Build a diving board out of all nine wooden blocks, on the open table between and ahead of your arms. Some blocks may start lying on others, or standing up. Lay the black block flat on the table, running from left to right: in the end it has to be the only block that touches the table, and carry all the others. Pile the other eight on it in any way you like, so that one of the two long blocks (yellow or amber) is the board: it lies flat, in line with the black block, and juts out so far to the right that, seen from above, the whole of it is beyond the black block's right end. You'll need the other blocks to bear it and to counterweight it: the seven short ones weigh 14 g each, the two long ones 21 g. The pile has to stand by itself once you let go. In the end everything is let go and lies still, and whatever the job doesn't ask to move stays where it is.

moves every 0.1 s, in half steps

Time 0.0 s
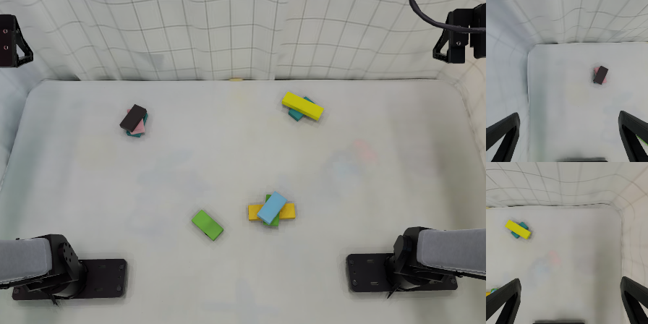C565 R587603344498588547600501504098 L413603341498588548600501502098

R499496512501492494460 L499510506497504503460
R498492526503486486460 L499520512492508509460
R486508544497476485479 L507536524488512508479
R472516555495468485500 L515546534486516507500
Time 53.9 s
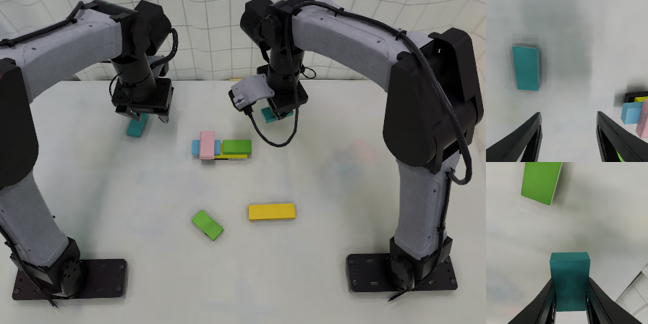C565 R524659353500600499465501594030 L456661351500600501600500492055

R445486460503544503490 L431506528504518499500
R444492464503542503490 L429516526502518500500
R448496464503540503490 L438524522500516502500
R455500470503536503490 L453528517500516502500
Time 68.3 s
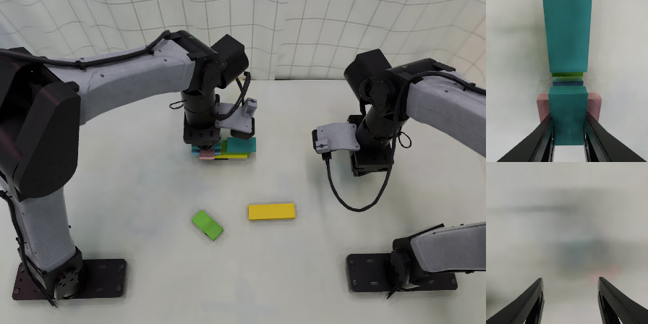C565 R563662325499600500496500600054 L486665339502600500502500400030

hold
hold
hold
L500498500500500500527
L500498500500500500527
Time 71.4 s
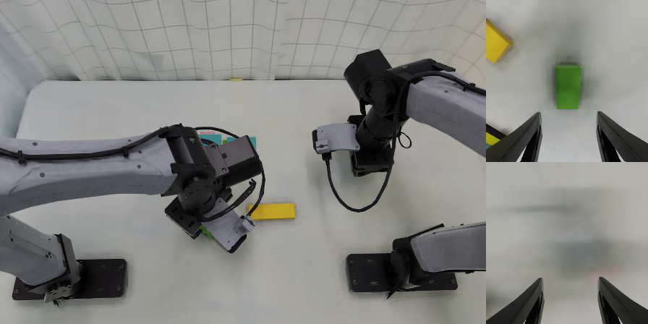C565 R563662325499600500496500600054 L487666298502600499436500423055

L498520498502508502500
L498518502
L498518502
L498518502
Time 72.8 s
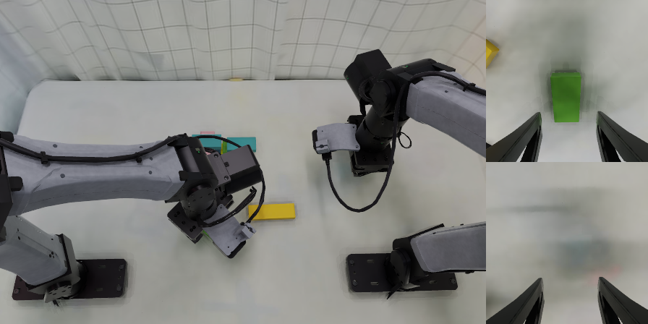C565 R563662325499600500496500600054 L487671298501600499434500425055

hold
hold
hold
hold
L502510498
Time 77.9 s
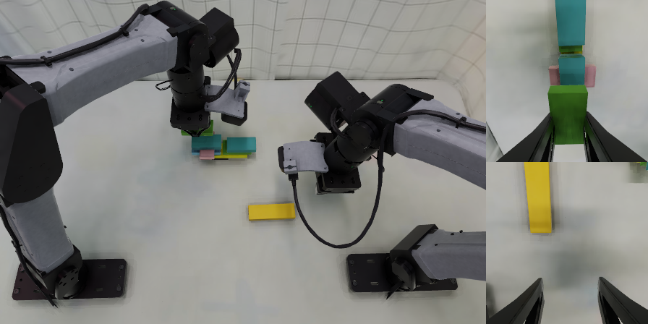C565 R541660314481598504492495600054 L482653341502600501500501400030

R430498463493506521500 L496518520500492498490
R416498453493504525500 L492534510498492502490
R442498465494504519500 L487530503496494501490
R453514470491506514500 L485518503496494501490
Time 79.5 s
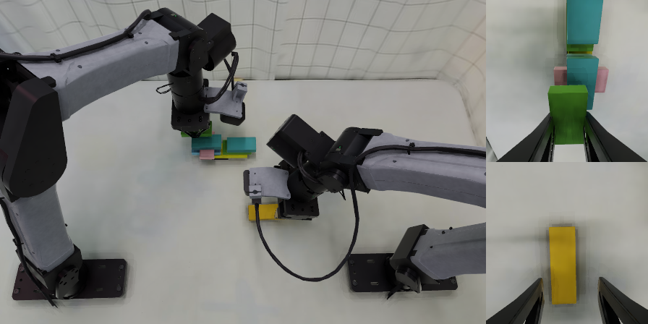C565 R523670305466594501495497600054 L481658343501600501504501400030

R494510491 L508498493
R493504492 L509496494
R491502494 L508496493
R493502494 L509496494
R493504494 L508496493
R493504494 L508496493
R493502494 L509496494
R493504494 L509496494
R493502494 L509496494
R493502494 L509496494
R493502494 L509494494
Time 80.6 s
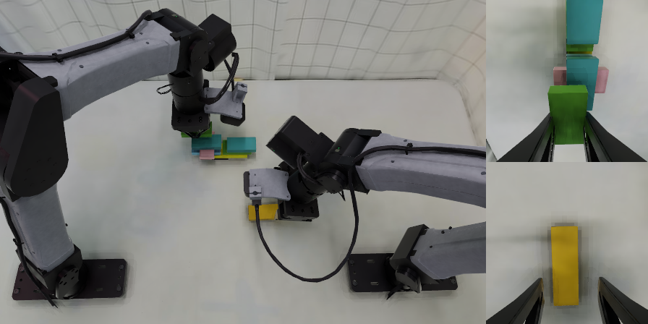C565 R523671305466594500494498600054 L481658342501600500503500400030

R493502494 L507496495
R493502494 L509496498
R493502496 L506496499
R495502497 L506496499
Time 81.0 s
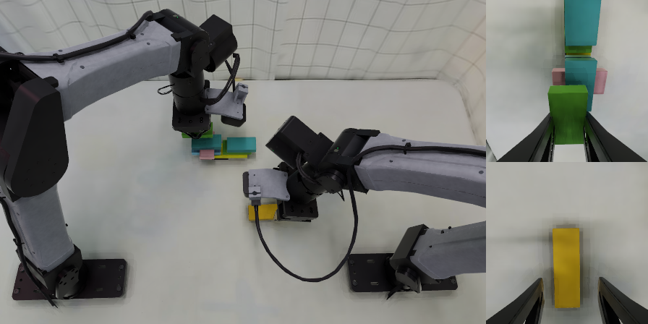C565 R523671304465594499494499600054 L481658342501600500503500400030

R497502497 L506494499
L506494499
L506494499
L506494499
L506494499
R497512495 L514498491
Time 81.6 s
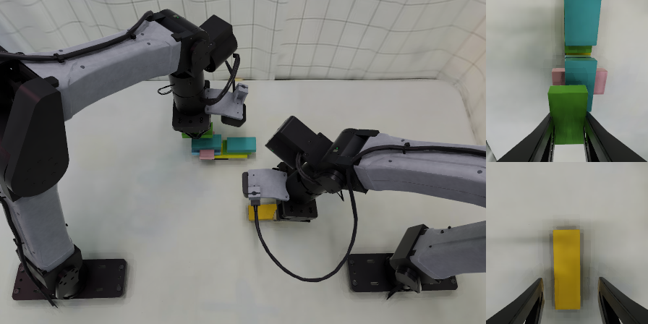C565 R522671304464593499494499600054 L481658342501600500503500400030

R497522493500502498500 L522500484
R499524494 L523502480
R502522498 L517506485
R502518502 L510512490
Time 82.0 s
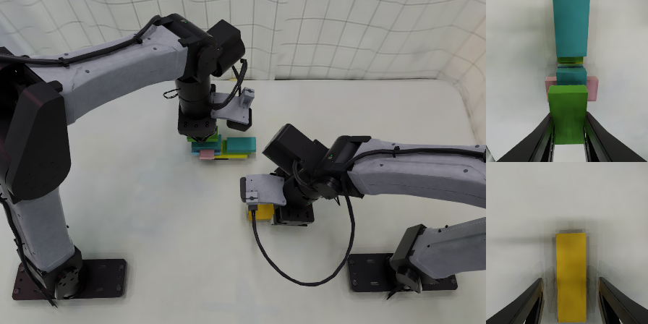C565 R521675303464593498494500600054 L484658340501600501502501400030

R503518505 L508516490
R503514505 L506516489
R503514505 L504518491
R503514505 L504520493
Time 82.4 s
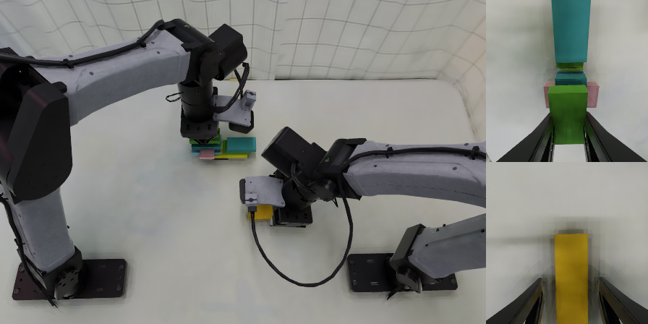C565 R521677303464593498494500600054 L485660340502600501502501400030

R503510505 L502516492
R503506503 L502510492
R503502505 L502506492
R503502505 L501504494
R503502505 L501504494
R503502505 L503504495
R503500505 L503504495
R503502505 L503504495
R503500505 L503504495
R503500505 L503504495
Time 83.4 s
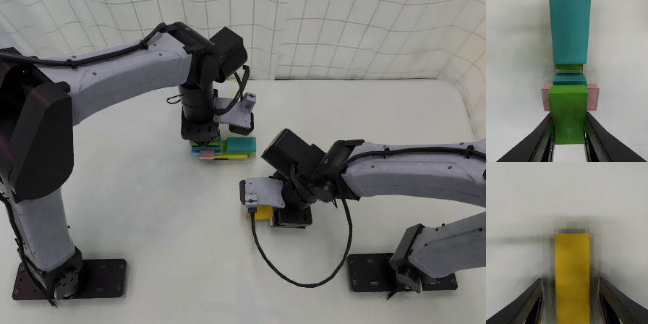C565 R521678303464593498494500600054 L485661340501600500502500400030

R503500505 L501504494
R503500505 L501504496
R503500505
R501500504
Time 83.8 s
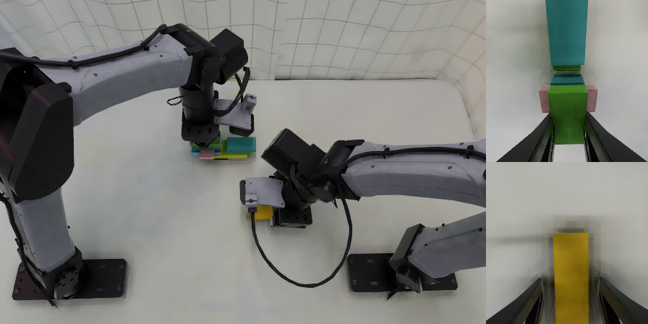C565 R521678303465594498494500600054 L485662339501600500502500400030

hold
hold
hold
hold
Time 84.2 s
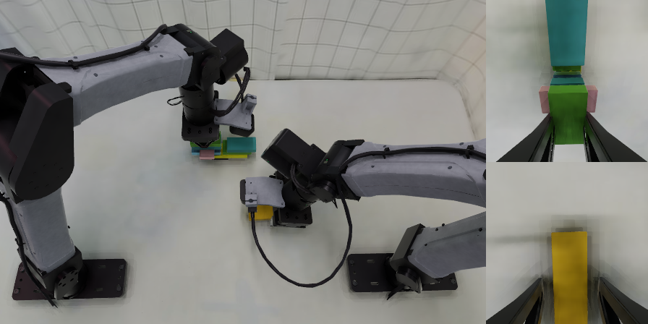C565 R521678304465594499495499600054 L485662339502600500502500400030

R500500500500500500460 L498500498500500500526
R500500500500498500460 L498500498500500500526
R500500500500498500467 L500500500500500500521
R500500500500498500471
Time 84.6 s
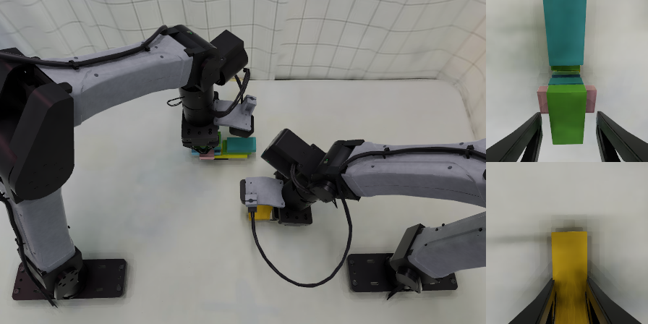C565 R522678304465594499495499600030 L485662339501600500502500400055

R500500500500500500471
R500500500500498500471
L505468507505500497500
L510438512508500493500
L511440515510500492500
R491468506503500505490 L492428517510500490500
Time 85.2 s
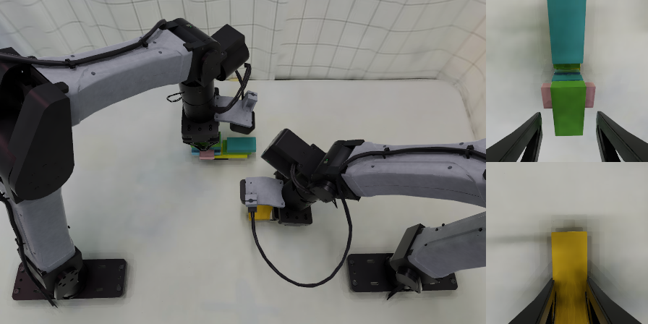C565 R522678303465594499495499600030 L485660339501600499502499400055

R483436513504500509490 L463420509508502493500
R481408521506500509490 L440424505510502492500
R475390531511500515490 L426436511514502491500
R477394532511500515490 L420460499511504494500
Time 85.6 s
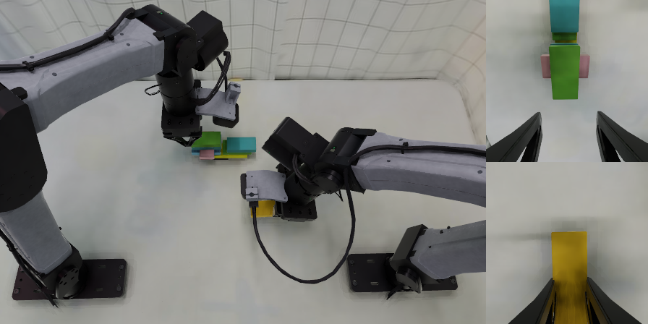C565 R522669303467594498494500600030 L476652338502600500504500400055

R481406549508500512490 L418480493507506497500
R482412566507500508490 L416486492506506499500
R479422567507498508490 L423484496507506497500
R476440573505496507490 L427482497509506498500
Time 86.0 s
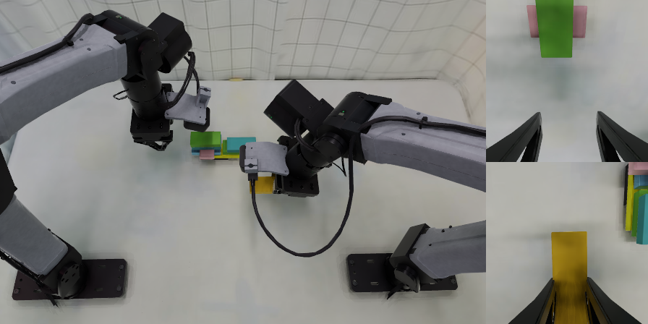C565 R521658312467594500496498600030 L464653336502600500504500400055

R477454579503496507490 L425484496509508498500
R476460583503496507490 L424486494508508500500
R478468585504496509490 L428486495508508500500
R477472587504496509490 L433486496508508500500
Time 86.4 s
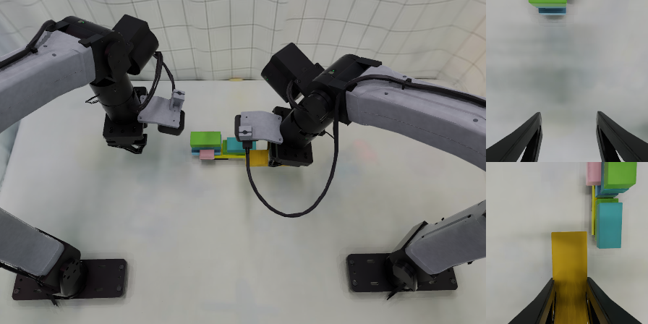C565 R519655325467594501498498600030 L453653334502600500504500400055

R480478586503496507490 L437488497508506500500
R476484583504496509490 L447488497508506500500
R475490577506496509490 L458488497508508500500
R478492567506496509490 L467486499508508500500
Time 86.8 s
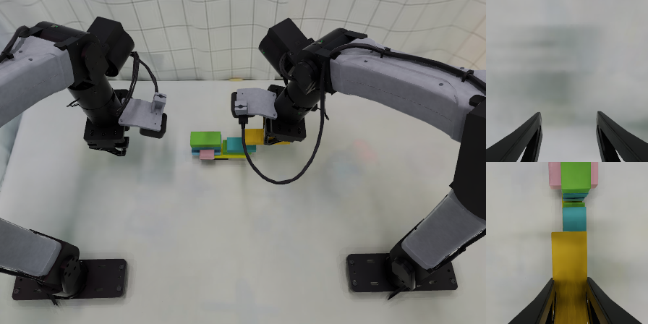C565 R517656337467594501498498600030 L446654333502600501503501400055

R477488559506496509490 L471486500506506499500
R479494539504498509490 L482490500504504501500
R483498521502498509490 L490492500
R486502509500498508490 L494494499
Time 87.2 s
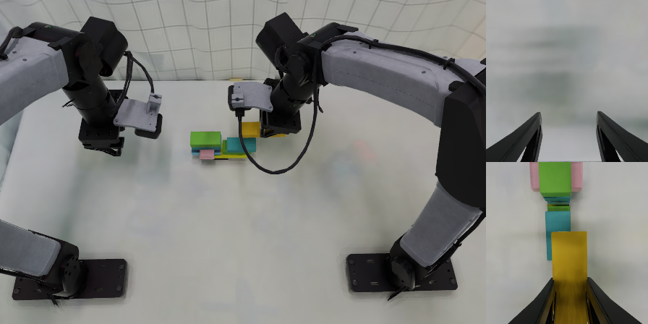C565 R516658341466594502497497600030 L444654333502600501503501400055

R489504506499498506490 L494496499502502500500
R492508500 L494496499
R494512499 L494498499502500500500
R495514497495500503490 L496500499500500502500
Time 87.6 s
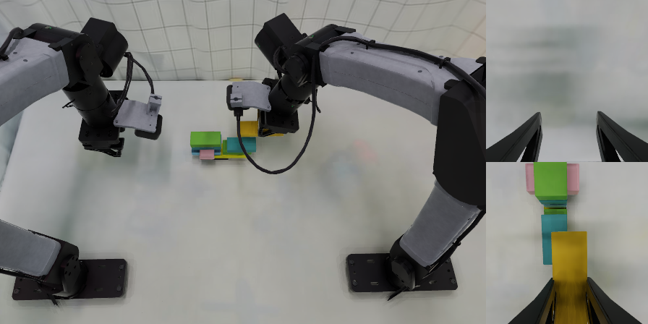C565 R515659342466594502497497600030 L444654333502600500503500400055

R498518491494500501490 L496500499
R497514493493500503490 L496498499
R499508496 L496498499
R497504497 L496498499
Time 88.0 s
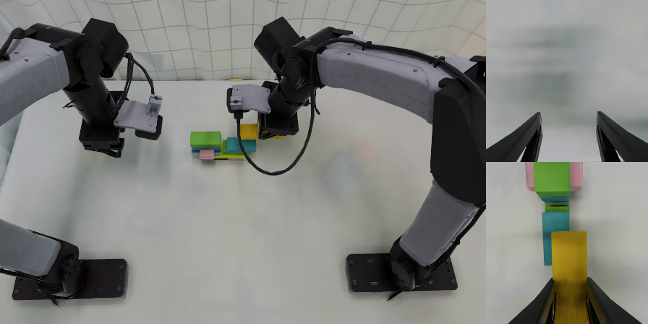C565 R515661342466594501497498600030 L444655333502600500503500400055

R497504497 L496498499
R498504498 L496498499
R498504498 L496498499
R498504498 L496498499
R497502497 L496498499
R497502497 L496498499
R498502498 L496498499
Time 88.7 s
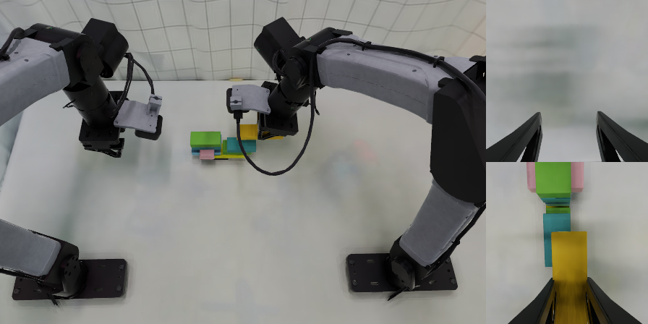C565 R515661342466594500497499600030 L444655333502600500503500400055

L496498501
L498498500
R498502498
R494508491500502500490
R489510485503502497490 L500500500
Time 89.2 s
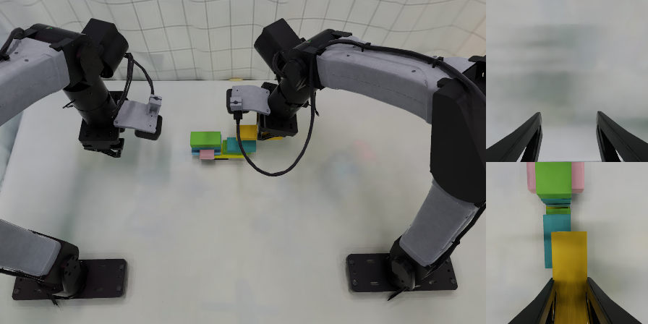C565 R515661341465594500497499600030 L444655333502600500503500400055

R492508488503504497490
R491506492
R497508497503504497490
R497510497
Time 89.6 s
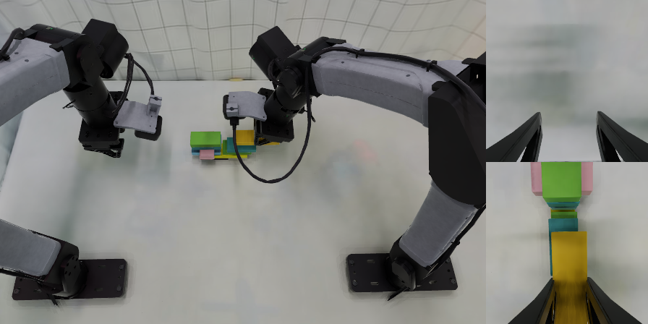C565 R513663339465594500497499600030 L444655333502600500503500400055

R495512497500502498490
R493514494498502502490
R495512495
R495506493
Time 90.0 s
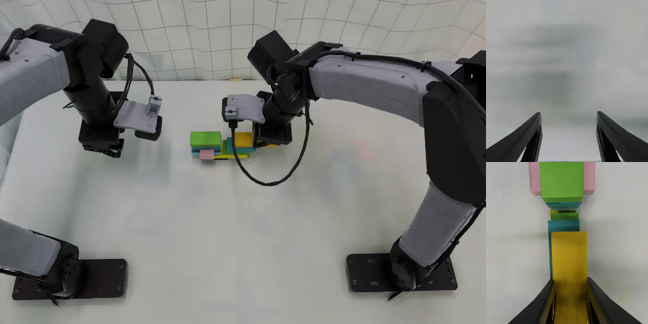C565 R513665339465594500498499600030 L444655333502600500503500400055

R495502495
R495500495
R495500495
R495500495
R495500497
R495498497
R497498497
R497500497
R497500497
R497500497
R497498497
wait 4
R498500500500500500526
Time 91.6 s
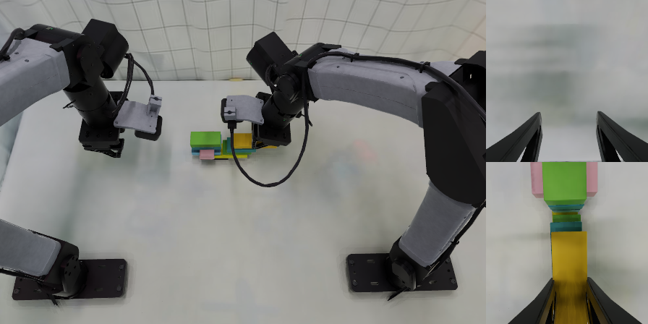C565 R512666339465594500498499600032 L444655333502600500503500400055

R500500500500500500526
R500498500500500500521
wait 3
R500470508503500503500
R499440516507502506500
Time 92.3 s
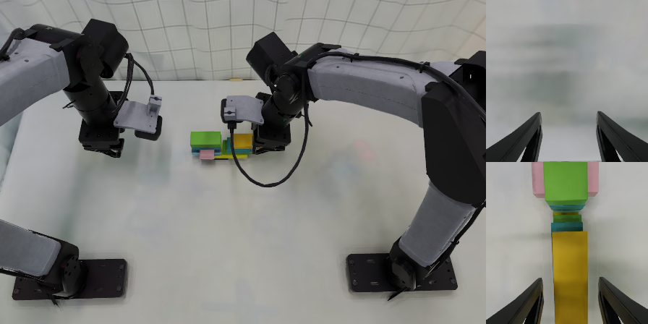C565 R512665338466594499498501600055 L444655333502600500503500400055

R498434520509502506500 L500502500
R509412526512500509500
R528400520512500509500
R531404519514498509500
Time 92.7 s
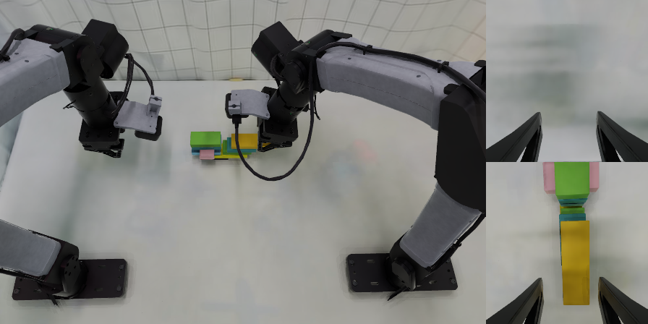C565 R516658337467594497499502600055 L444655333502600500503500400055

R545424520516498510500
R561450513513496507500
R581470505507496504500
R571484495504494501500
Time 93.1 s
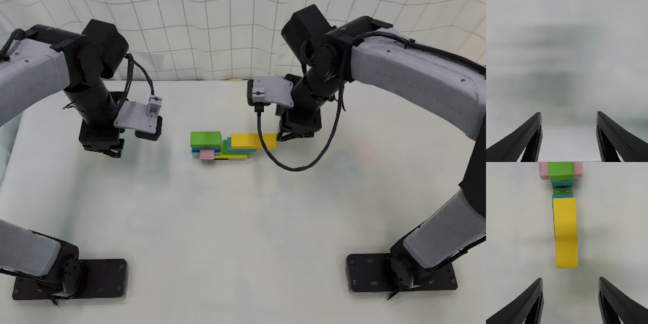C565 R525652339465594501500499600055 L444655333502600500503500400055

R563492493504494501500
R555492491506494501500
R555492493506494501500
R548490494506494501500
